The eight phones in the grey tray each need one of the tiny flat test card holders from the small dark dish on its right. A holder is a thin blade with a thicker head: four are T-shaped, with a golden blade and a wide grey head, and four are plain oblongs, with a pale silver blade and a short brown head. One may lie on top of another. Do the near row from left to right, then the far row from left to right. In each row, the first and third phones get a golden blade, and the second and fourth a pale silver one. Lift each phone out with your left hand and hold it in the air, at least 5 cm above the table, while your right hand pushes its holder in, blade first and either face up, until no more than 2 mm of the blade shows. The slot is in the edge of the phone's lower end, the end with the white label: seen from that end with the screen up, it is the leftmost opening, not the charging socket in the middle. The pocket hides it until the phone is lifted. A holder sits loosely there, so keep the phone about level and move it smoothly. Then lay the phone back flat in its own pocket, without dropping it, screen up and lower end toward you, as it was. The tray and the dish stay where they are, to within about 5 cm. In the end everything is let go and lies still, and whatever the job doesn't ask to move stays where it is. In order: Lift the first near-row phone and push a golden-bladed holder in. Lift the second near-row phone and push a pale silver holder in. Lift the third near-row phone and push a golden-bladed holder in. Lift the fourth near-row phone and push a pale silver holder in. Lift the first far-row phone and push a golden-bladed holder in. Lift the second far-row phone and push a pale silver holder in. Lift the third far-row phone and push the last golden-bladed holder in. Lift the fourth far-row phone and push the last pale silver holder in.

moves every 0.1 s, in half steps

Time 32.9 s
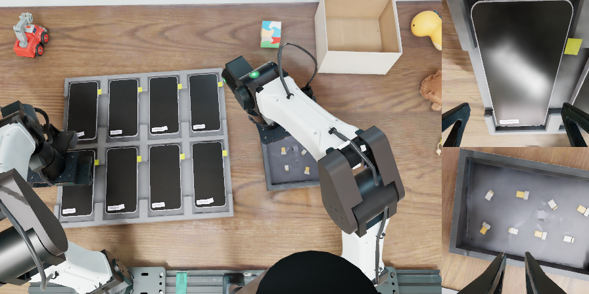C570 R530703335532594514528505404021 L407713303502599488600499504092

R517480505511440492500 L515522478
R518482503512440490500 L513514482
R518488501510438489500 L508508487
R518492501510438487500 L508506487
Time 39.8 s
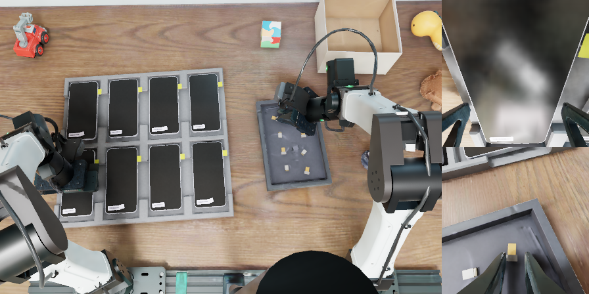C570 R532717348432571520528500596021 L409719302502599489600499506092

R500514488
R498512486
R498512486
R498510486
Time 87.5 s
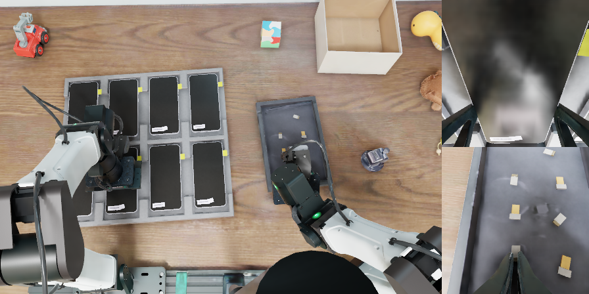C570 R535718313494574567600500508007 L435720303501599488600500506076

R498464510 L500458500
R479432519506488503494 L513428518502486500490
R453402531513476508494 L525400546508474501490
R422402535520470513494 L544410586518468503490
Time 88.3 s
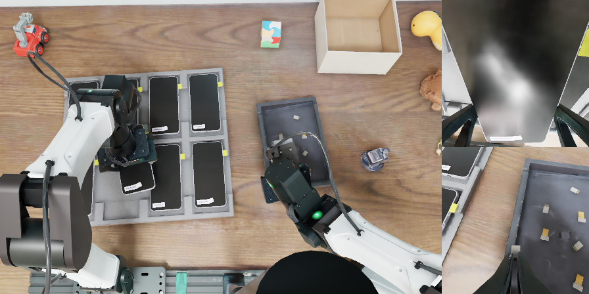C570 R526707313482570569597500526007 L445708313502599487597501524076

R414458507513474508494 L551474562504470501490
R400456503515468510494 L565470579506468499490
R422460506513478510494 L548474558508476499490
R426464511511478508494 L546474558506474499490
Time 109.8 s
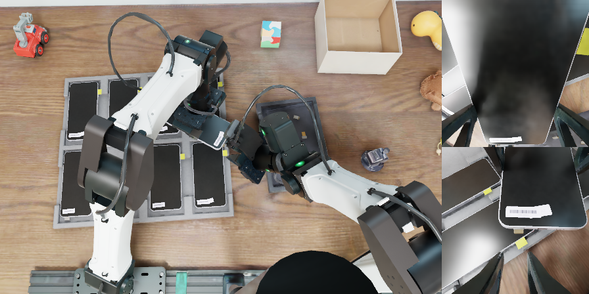C570 R501708319434568532549508587025 L485704336504599489549508587076

R487478504503496507500
R490482500501496504500
R494488499
R496492499
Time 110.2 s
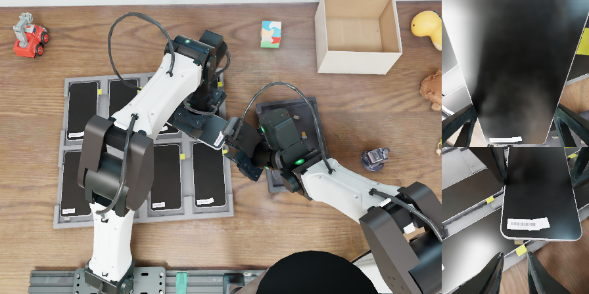C570 R500705320432566532548508587025 L485704336504599489549508587076

hold
hold
hold
hold
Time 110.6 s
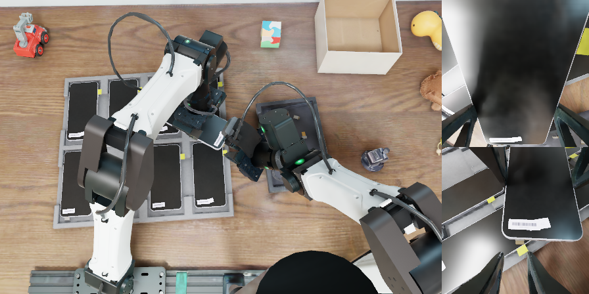C570 R500705320431566531548508587025 L485704336504599489549508587076

hold
R499502504500502498475
R499506508498502498475
R493506509498502498493
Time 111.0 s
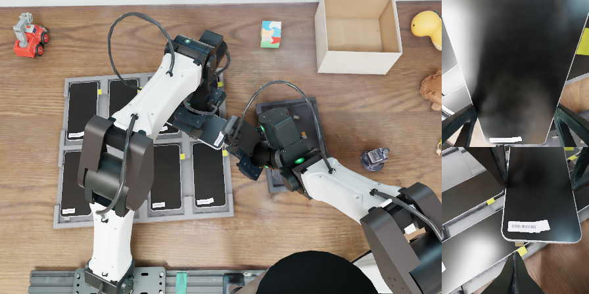C570 R499704320431566531548508587000 L485704336504599489549508587076

R489508506
R491514503
R495520503495502495500
R493520503495502495500
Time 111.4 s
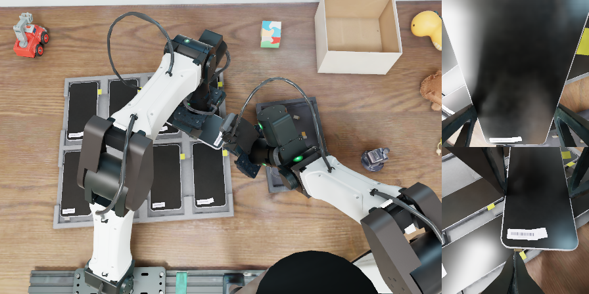C570 R498703322431565532548508588000 L485704336504599489549508587076

R493522505497502495500
R493522503497502495500
R496522501497502495500
R498522502497502495500
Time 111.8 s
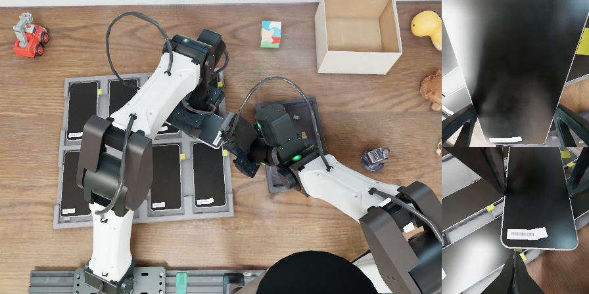C570 R498703322431565532548508587000 L484704337504599489549508587076

R498522502
R498522502
R500520500 L504500499
R500516500 L507500497
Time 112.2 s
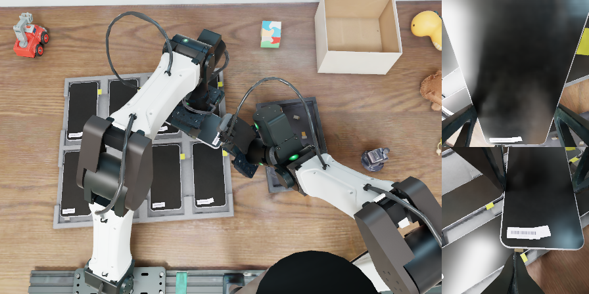C570 R497705322432566531548509587000 L484704337504599489549508587076

R502506500 L505500497
R504500503
R504498503
hold
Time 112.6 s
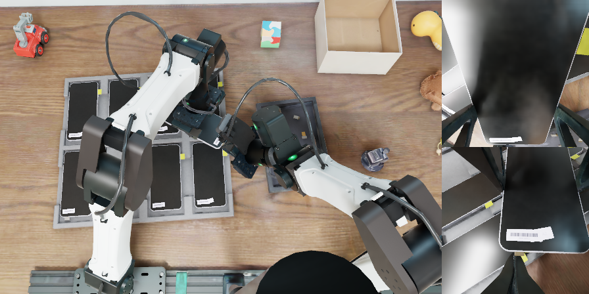C570 R497705322433567531548509587000 L485703337505599489549507587076

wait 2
R521494497500506500520 L498504500
R538488490500510500520
R553484484500526498513 L480504487500512500490
R568486480499540496500 L460506474500522500490
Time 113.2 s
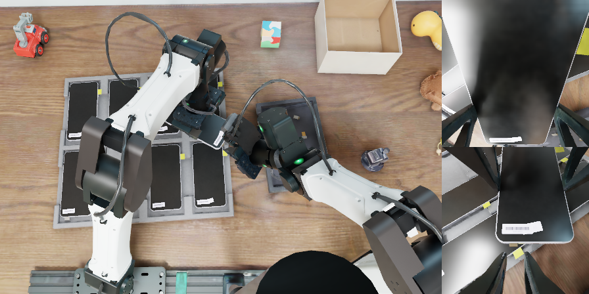C570 R500702321434566537554507584019 L484703335505599489551506586076

R570496480495548493500 L436508458498534500490
R571506483493550493500 L420512451498542500490
R559512487493542493500 L427516461498538502490
R559520487493542493500 L427518459496542501490
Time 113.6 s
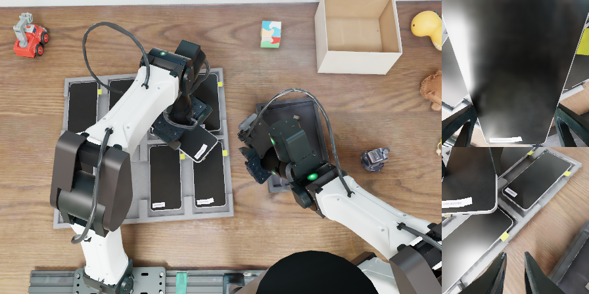C570 R509700321445567550571506570019 L475702329506599489565504576076

R560522489495544493500 L424520456496546501490
R556524488495538493500 L429520459496540501490
R556522492495540493500 L425518458498542502490
R559526495495544493500 L422520456498546502490
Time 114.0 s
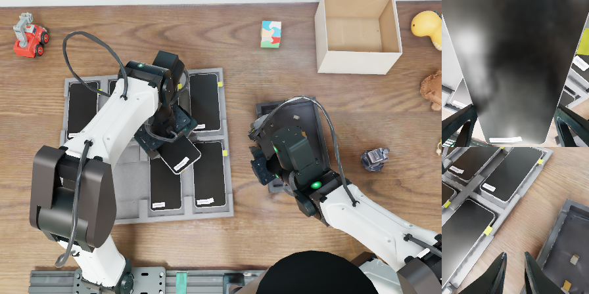C570 R515701322457568559584506555019 L466703322506599489578502563076

R554526492495538493500 L428520457495542503490
R558528493495540493500 L425520458497544504490
R562526493497544493500 L422522454498548502490
R556526490497538493500 L430520455496542501490
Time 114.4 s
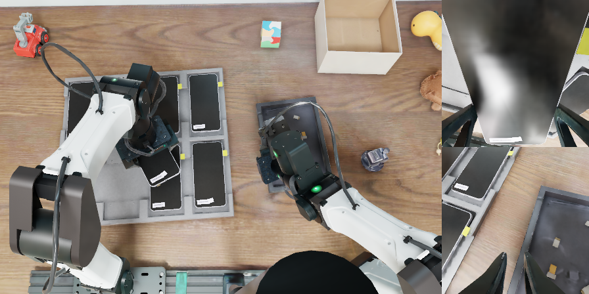C570 R521703323470570566593504537019 L456703316505599489588501547076

R558528491497540493500 L426520454496544501490
R558532491497544493500 L425522450496548501490
R552534490497538493500 L432522453493542503490
R552542488495538493500 L434528456493544503490
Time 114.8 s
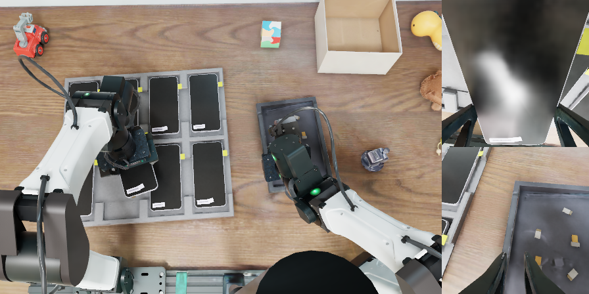C570 R527705324484569570598504519019 L446704310504599489596499529076

R549548485495538491500 L438534458494544501490
R545548485495536491500 L438536454494540501490
R539540484495526493500 L455528463493532503490
R535534485497518493500 L468534473495524503490
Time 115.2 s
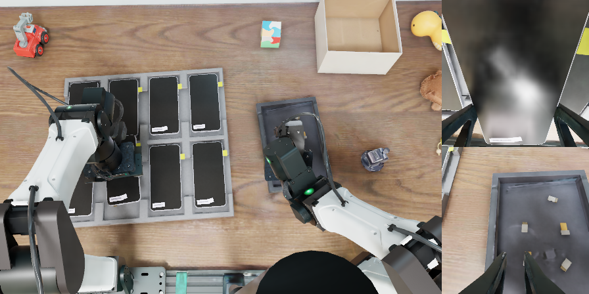C570 R530709325494570571600503505019 L439706306503599489599498513076

R531532484497510493500 L477540478498518502490
R529534482495506493500 L478544474496512501490
R529534480493504493500 L480538473493508503490
R525530482493504493500 L481532477493506503490
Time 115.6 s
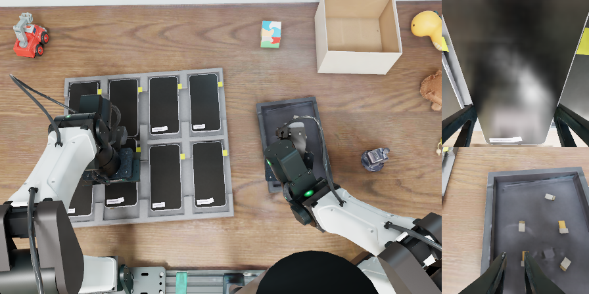C570 R531710325495569572600503503019 L437710305503600491600498508076

R525528484495504493500 L485532479495504503490
R523526483495504493500 L487532482
R525526482493504493500 L489534480495502503490
R525524482493504493500 L489532480
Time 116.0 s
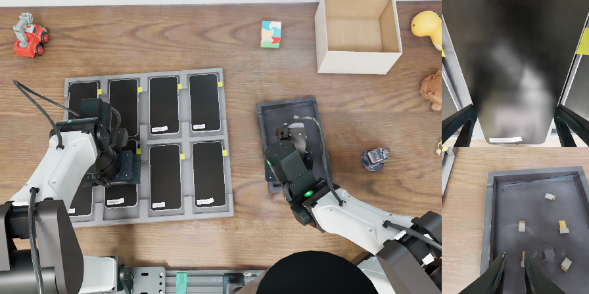C570 R531711324496569572600503503019 L436713306502600494600498506076

R525524484493504493500 L489528480493500503490
R520518487495502493500 L489522480491500503490
R513512492 L489520482491500503490
R507506495 L489518482491500503490
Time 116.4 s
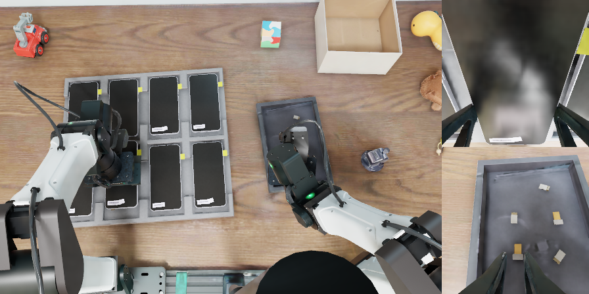C570 R534713323498571570600501502019 L436714305502600494600498506076

R505504497 L489518482491500503490
L489518482492500501490
L493518483494500501490
L496514487494502501490
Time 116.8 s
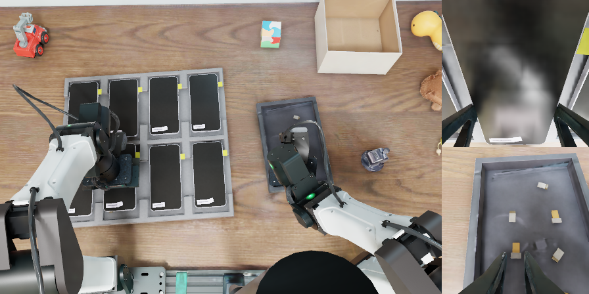C570 R534714323498571570600501502019 L435715304501600493600499506076

L499510492
L499506496
L500504498
hold
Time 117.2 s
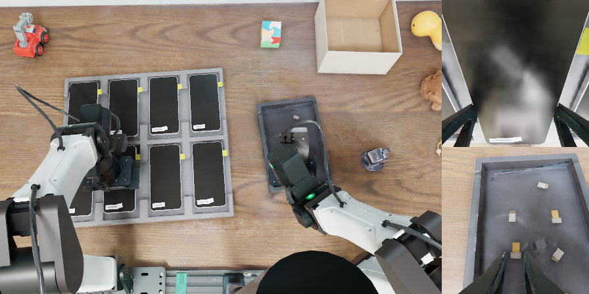C570 R534714323499571570600500502019 L435716303501600491600500505076

hold
hold
L500506500
L500512500
L500516500
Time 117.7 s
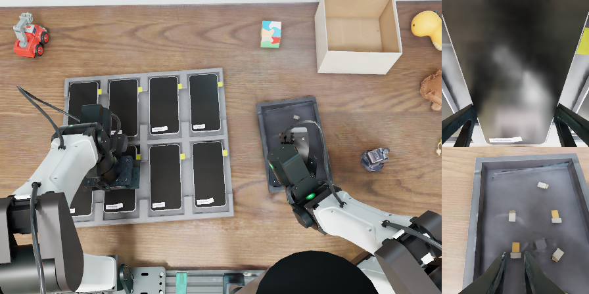C570 R534714322499571570600500502019 L435717303501600491600500505076

L501516496
L501514496
L500512498
L500508498
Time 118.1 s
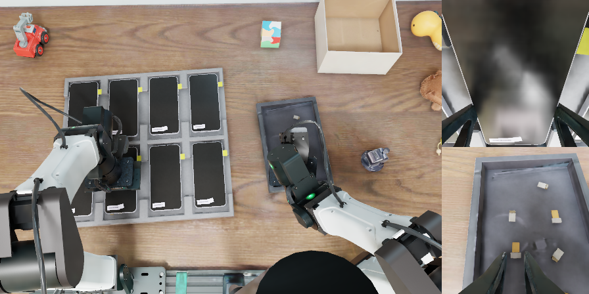C570 R534714322499571570600500502019 L435719303501600491600500505076

L500504498
hold
hold
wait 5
R500508502 L500500500500498500517
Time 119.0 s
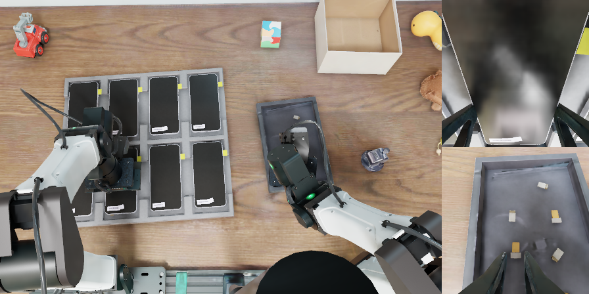C570 R534714322499571570600500502019 L435719303501600491600500505076

R499516504500498500500 L500500500500498500517
R499518506 L500482500500498500512
R497516506500496500500 L500464500
R495508503 L517440505
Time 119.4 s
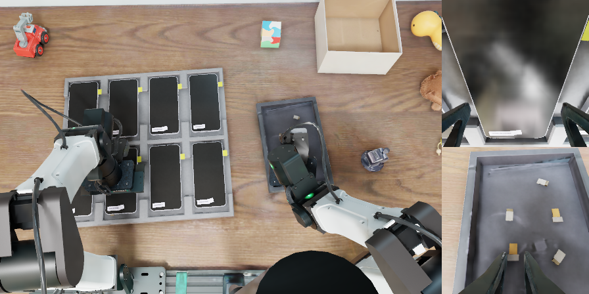C570 R535716323499571570600499502019 L435719301501599487600499506091

R494504501 L535418522508500501500
R494502501 L535424534512498502500
R491500503 L555450535512498500500
R491500503 L573472525508496499500
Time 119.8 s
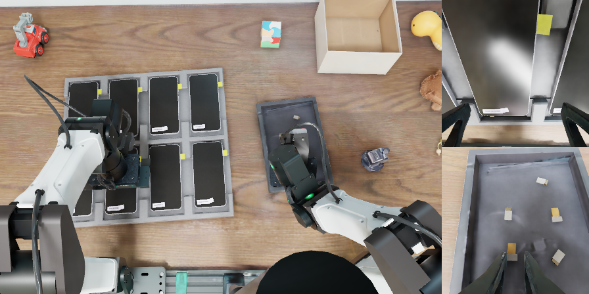C570 R535717323499571570600499502019 L441711302500599487600501504091

R492500501 L590480522506496499500
R492500501 L568482518504492499500
R494500501 L562490516503490496500
L561498513501490496500
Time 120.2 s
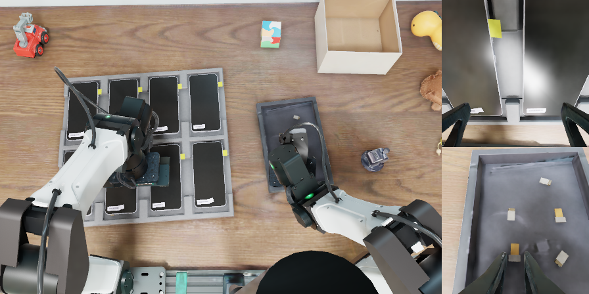C570 R535717323498571570600500503019 L451710303498599488600502503091

L564500516501494496500
L558498517501494494500
L552496520503494494500
L540492518505494495500
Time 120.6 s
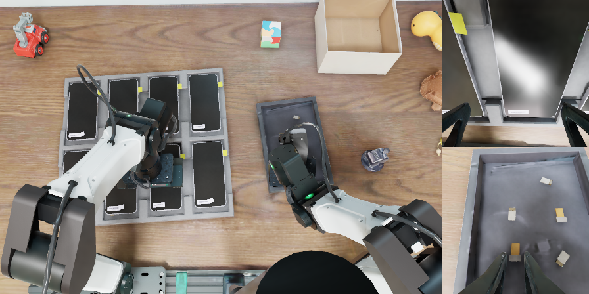C570 R534717323498571570600500504019 L457712302498599486600503504091

L530496519505496495500
L524500518505496495500
L522506515503498494500
L523508512
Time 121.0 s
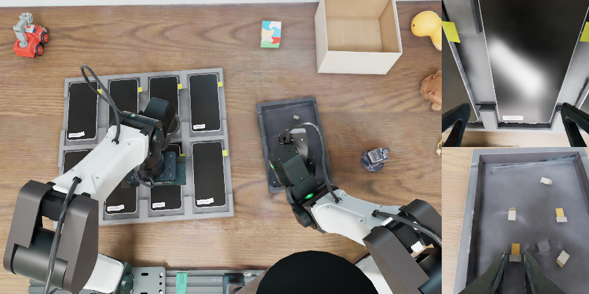C570 R534717323498571570600500504019 L459713304498599488600503506091

L521512505
L520512503
L516508498
L513506494
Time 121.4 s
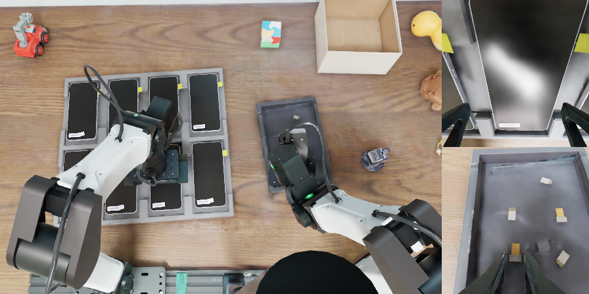C570 R534717323498571570600500504019 L460715306499599489600502506091

L513504492
L513504492
L511502494
L507502495
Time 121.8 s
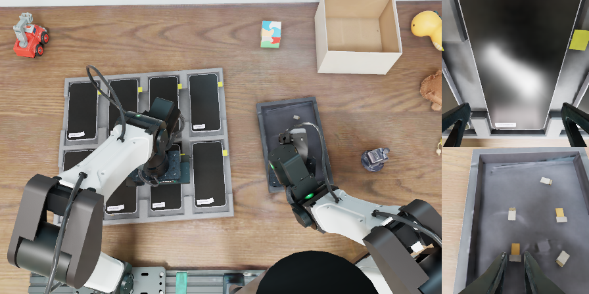C570 R534717323498571570600500504019 L461715305500599488600501506091

L503502496
hold
hold
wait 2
L500506500
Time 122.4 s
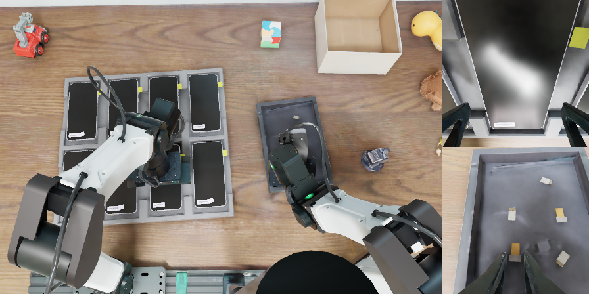C570 R534717323498571570600500504019 L461715305500599488600500506091

L500512498
L499510496
R500502500 L498510498
R500506500 L500512500
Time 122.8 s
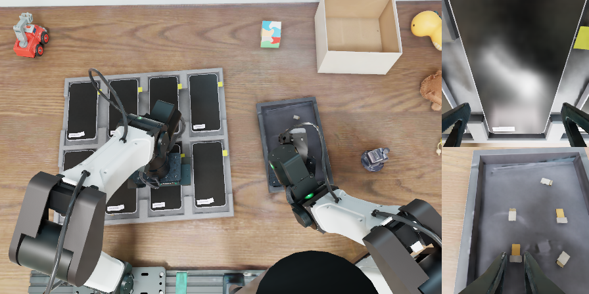C570 R534717323498571570600500504019 L461717304500599488600500506091

R500508498500502500500 L500512500
R503510494 L500512500
R505510495 L502512502
R505508495 L502508502
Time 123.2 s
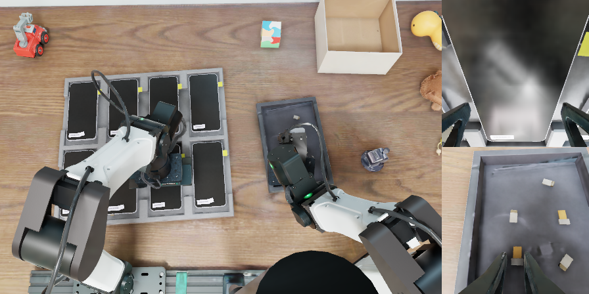C570 R534717324497571571600500504019 L462719305500599488600500506091

R505508493
R505506493
R505506493
R505506493
R505506493
R505506493
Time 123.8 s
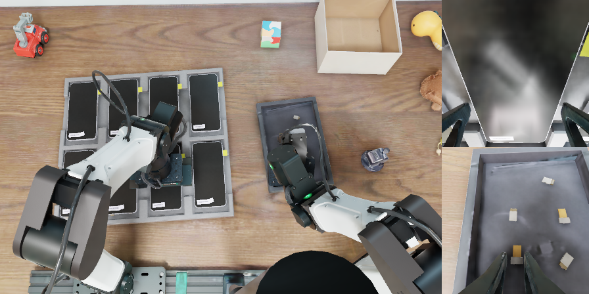C570 R534718324497571571600500503019 L462720305500599488600500506091

R505504495
R505502497
R502502498
R502502498
R502502498
R502502498
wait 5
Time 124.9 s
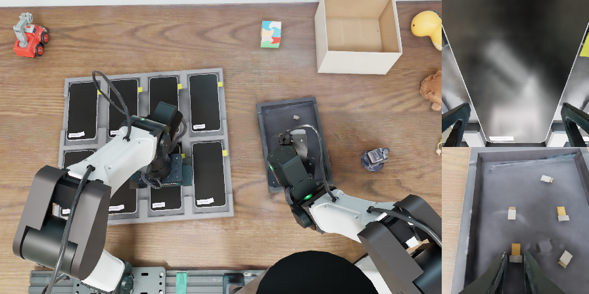C570 R534718323498571571600500503019 L462720305500599488600500506091

R502502498500500500481 L500500502500500500469
R502502498498500500481 L500500502500500500469
R502502498498500500490 L500500502500500500485
R502502498498500500490 L500500500500500500485
R500500498498500500490 L500500502500500500485
R500502498
hold
R499480506 L500478502
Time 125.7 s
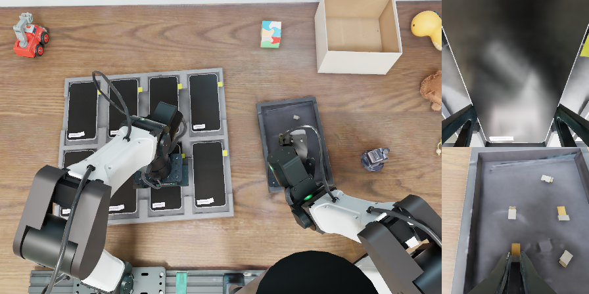C570 R534718323498571571600500503011 L462720305500599488600500506076

R498460512 L500458502
R478430515506486503490 L505428521502484500490
R454400523515474508490 L515402551510468498490
R422396522522464515490 L525412587517460496490
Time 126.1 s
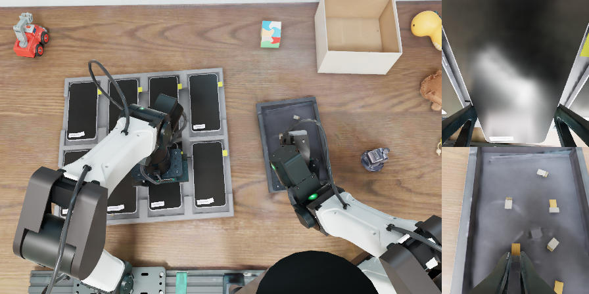C570 R535713320498574567600496507011 L462712306500599483599503513076

R399408513524460516490 L527434599517456496490
R399436499516460513490 L523460588510460498490
R400444491514462512490 L518474580502458498490
R397442488516462515490 L518472582502458498490
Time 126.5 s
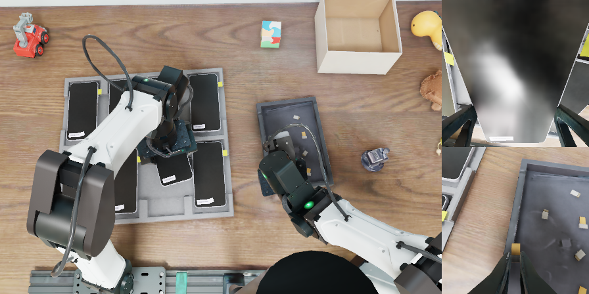C570 R524709316484571568597498526011 L467707319502599487595503531076

R398438491518464515490 L520470584507460497490
R395438498518464517490 L519470586507460497490
R392436506520462517490 L521468586505458497490
R393438510518464517490 L520472584505460497490
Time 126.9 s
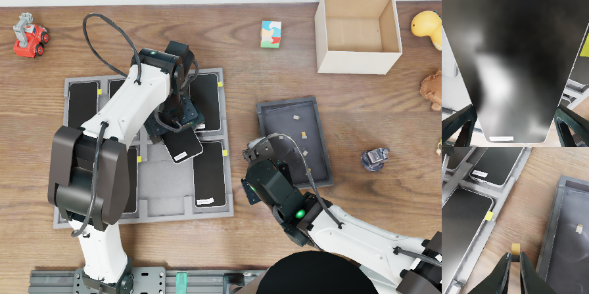C570 R513706313471568568592499540011 L470705331503599488589503546076

R409452514512470512490 L531474561505462497490
R424460521510476512490 L537474538504466499490
R432460524510480512490 L539474526504470499490
R438460523508482511490 L542476518504476499490
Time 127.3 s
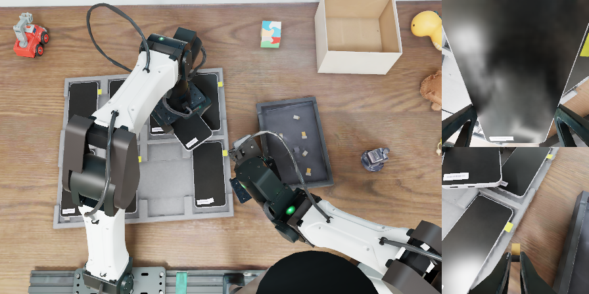C570 R506705314464566566587499549011 L474704338505599489580503560076

R444460520508484511490 L536476516505480497490
R446458520508486511490 L527478508505484497490
R451458519508488511490 L521478505505486497490
R453458519508490513490 L522480503504488499490
